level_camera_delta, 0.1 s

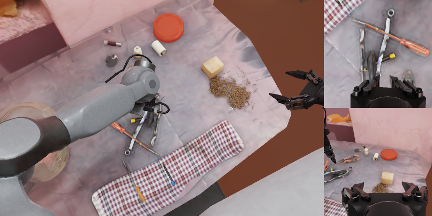R 348 853 372, -64 56 53, 64 1 77, 89. L -72 1029 363, -4 99 10, -98 -6 19, 25. Camera 1110, 0 95 33, 100 0 0

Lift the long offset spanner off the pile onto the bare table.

L531496457494498497502
